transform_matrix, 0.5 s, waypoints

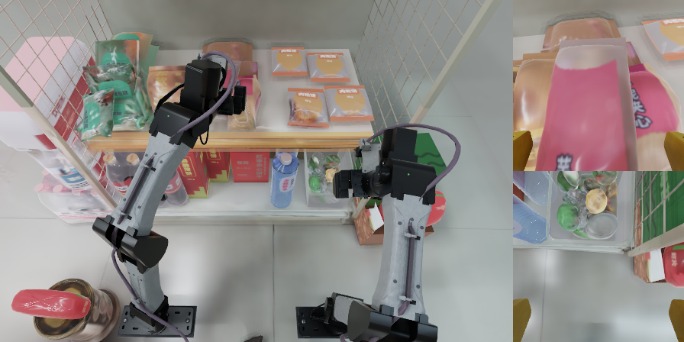R 275 -292 423, 47 1 -88, 3 -100 0, 93. L 487 64 547, 90 -10 -42, -13 -99 -3, 90. Camera -97 -38 1048, 55 1 -83, 1 -100 -1
right matrix: 0.880 0.028 0.474 0.275 0.025 -1.000 0.012 -0.292 0.474 0.001 -0.881 0.423; gripper: 0.093
left matrix: 0.414 -0.126 0.901 0.487 -0.079 -0.992 -0.102 0.064 0.907 -0.029 -0.421 0.547; gripper: 0.090

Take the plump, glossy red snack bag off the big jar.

right matrix: 0.880 0.028 0.474 0.275 0.025 -1.000 0.013 -0.292 0.475 0.001 -0.880 0.423; gripper: 0.094
left matrix: 0.495 0.015 0.869 0.387 0.059 -0.998 -0.017 0.127 0.867 0.059 -0.495 0.552
